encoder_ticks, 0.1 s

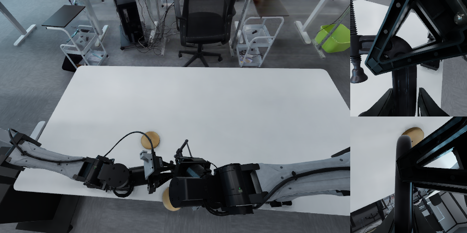R joints 99 77 64 -46 39 -95, 56 18 209, 56 49 -67, -20 86 46, 13. L joints -98 30 14 1 -23 -16, 29 38 183, 27 -93 -25, -93 -31 17, 24. Camera -81 1 723, 50 8 -86, 8 -100 -4
3177,2920,2772,1519,2493,971,13,934,2395,2202,2062,1784,1860,24

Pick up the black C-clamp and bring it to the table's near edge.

3179,2917,2773,1518,2497,970,0,935,2395,2203,2062,1786,1861,44
